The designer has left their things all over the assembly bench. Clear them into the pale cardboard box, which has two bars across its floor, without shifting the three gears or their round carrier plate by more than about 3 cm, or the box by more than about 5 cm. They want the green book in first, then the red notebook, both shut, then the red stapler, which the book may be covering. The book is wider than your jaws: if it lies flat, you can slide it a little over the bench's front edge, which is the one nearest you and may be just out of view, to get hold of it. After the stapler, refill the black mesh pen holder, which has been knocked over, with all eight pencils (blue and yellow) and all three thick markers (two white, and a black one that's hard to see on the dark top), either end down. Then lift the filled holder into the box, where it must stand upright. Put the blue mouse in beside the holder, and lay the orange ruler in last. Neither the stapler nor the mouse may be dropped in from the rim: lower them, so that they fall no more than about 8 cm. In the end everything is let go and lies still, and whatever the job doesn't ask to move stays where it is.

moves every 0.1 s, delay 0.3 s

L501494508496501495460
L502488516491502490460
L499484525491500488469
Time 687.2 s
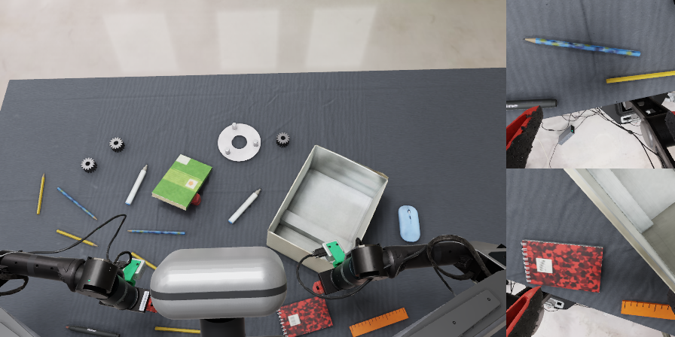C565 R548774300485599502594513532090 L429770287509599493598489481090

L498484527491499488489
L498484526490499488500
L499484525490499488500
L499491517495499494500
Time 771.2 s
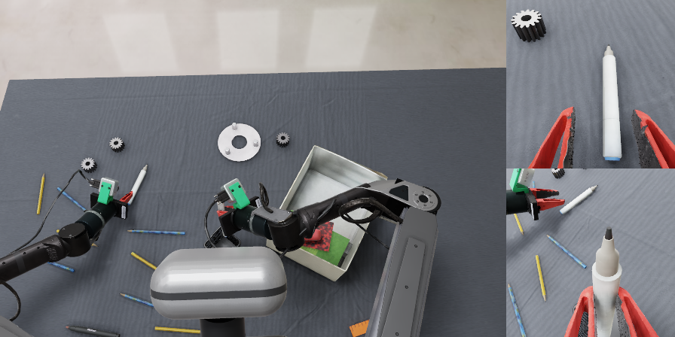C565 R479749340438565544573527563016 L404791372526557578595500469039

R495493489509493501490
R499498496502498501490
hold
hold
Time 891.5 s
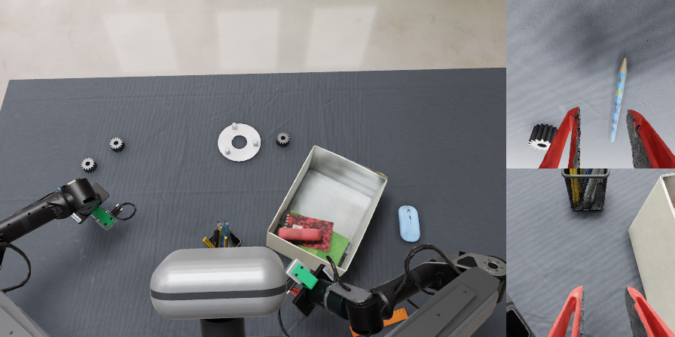C565 R522762301450576540562499579030 L380790359474594522437501422031

L497500499
L497500499
L497501499
hold
hold
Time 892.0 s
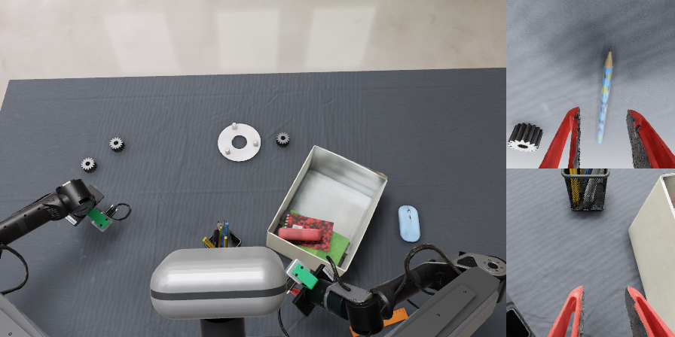C565 R522762301450576540562499579030 L377791358473594521440500420031

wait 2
L500506500
L501511499
L501516498
L503517498
L504514498
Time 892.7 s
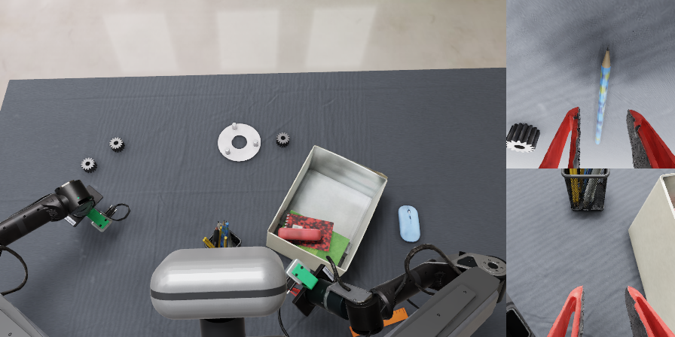C565 R522762301450576540562499579030 L376792358473594521441501420031

L506514499
L505515501
L505514501
L505511500
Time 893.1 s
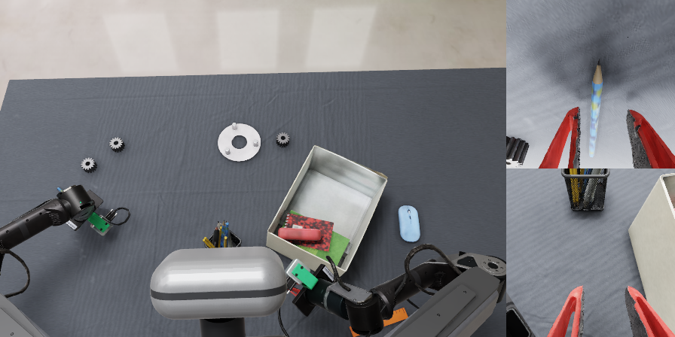C565 R522762301450576540562499579030 L375798357472594521441500419031

L505508501
L505504501499501500469
L505502501499501500469
L505502500499501499482
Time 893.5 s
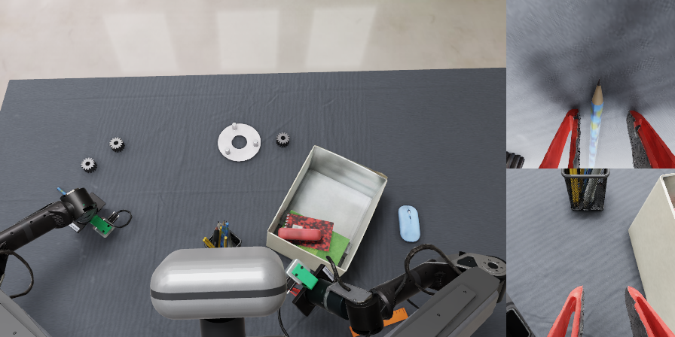C565 R522762301450576540562499579030 L375802357472594521441500419031

L505502500500501499494
L504502499500501500494
L504502499499501500494
L504478499
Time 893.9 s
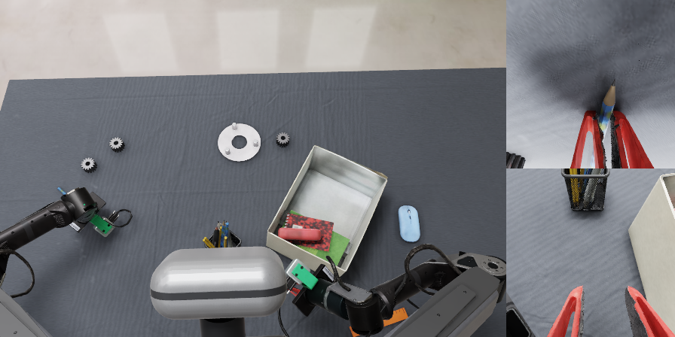C565 R522762301450576540562499579030 L375802357472594521441500419006

L504453500
L518446499499497493494
L527450498498493487494
L538458494496493484494
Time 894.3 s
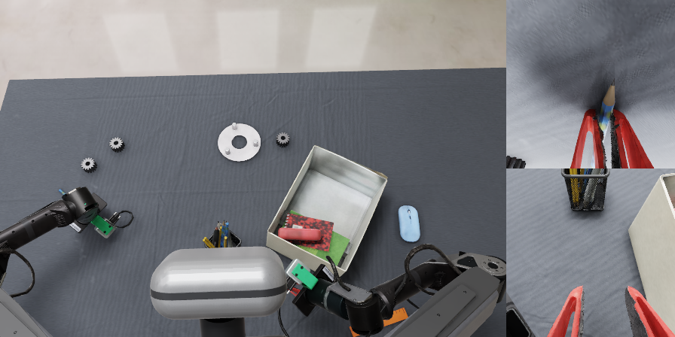C565 R522762301450576540562499579030 L378799355473595518440498420006

L540460493496493484494
L541460494496493483494
L542460494496493483494
L542460493495493484494
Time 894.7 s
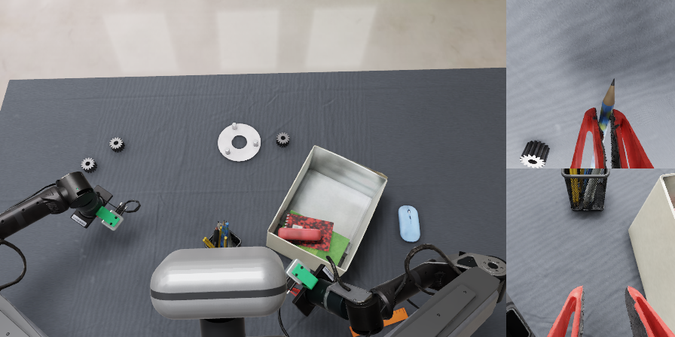C565 R522762301450576540562499579030 L392784352490599510447503415006

L543461493495493484494
L545461493496493483494
L546462493496494483494
L544463492495494483494
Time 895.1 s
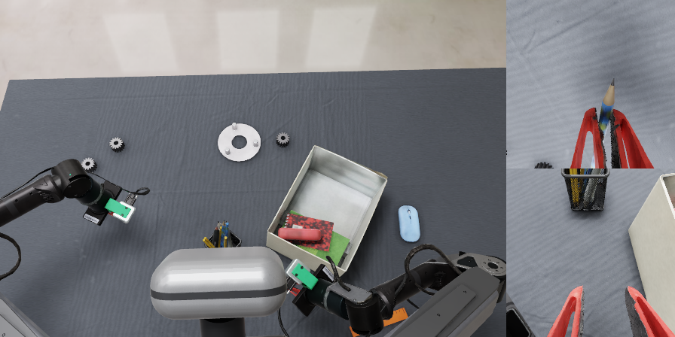C565 R522762301450576540562499579030 L409771348514599501459507409006

L544463491495494483494
L544463490495494483494
L545463490495494483494
L545464490495493484494
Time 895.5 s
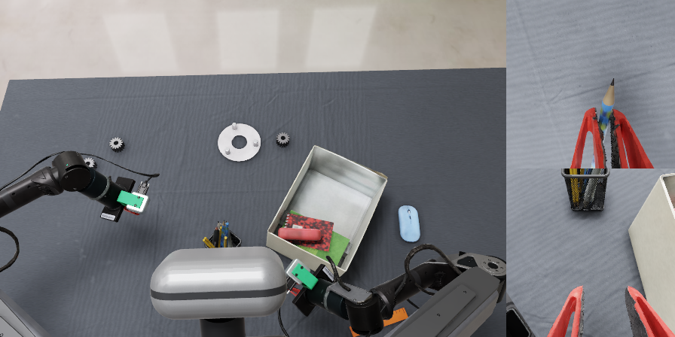C565 R522762301450576540562499579030 L427758344539592496471508405006

L545465489495494484494
L545465488495494483494
L544465488495494483494
L544465487495494483494
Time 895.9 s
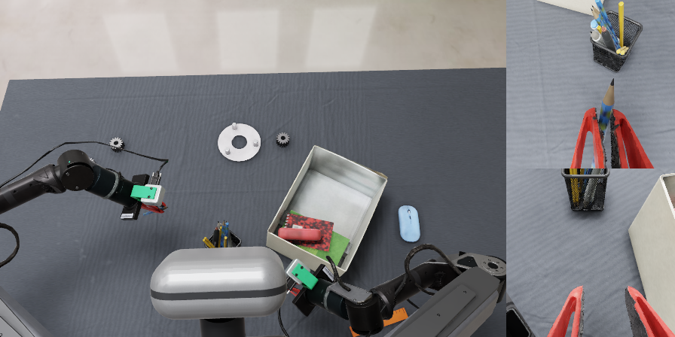C565 R522762301450576540562499579030 L446744340561579494483505402006

L545465487494494483494
L545466486494495483494
L545466486495495484494
L545466485495494484494
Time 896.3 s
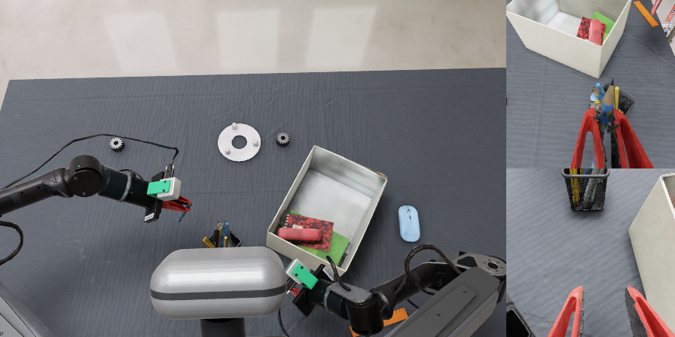C565 R522762301450576540562499579030 L464731337579561496495500400006

L546466485495495483494
L528480488498499490494
L511494493
L501498498
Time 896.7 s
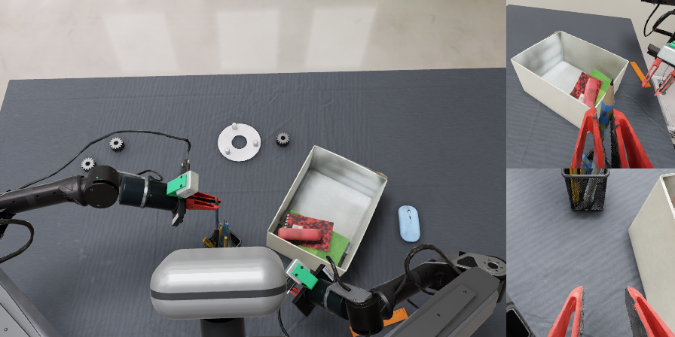C565 R522762301450576540562499579030 L482718333592539501505491401006

L499498500
L499498500
hold
L499505499
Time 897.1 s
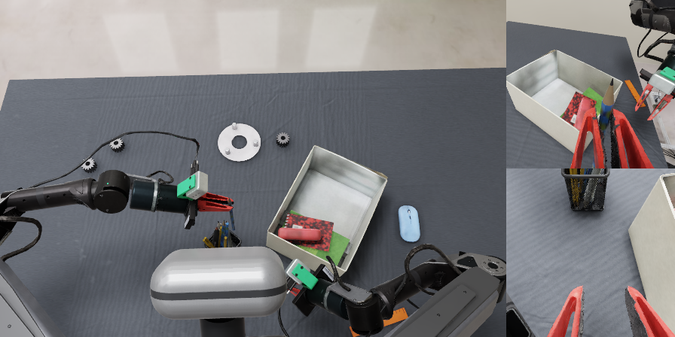C565 R522762301450576540562499579030 L487714331594533500504489401006

L498511499
L498515499
L499518499
L499517499
L499516499
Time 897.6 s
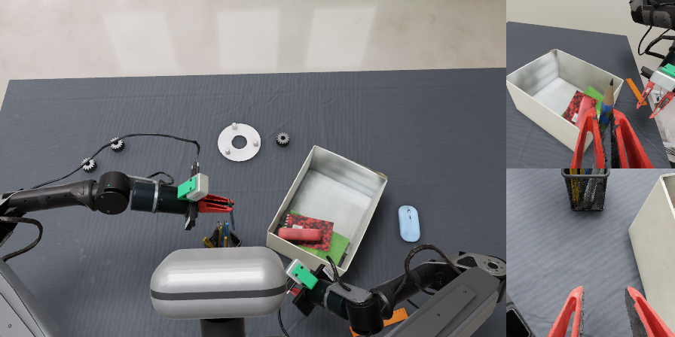C565 R522762301450576540562499579030 L487716331594534500504491401006

L499515499
L498516500
L498516500
L498516500
